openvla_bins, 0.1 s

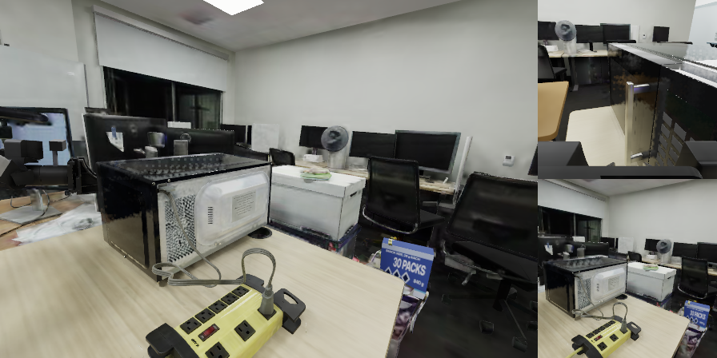R -506 30 711, 81 -2 59, 58 19 -79, 30. Camera 377, 6 -97 -22

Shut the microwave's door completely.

done
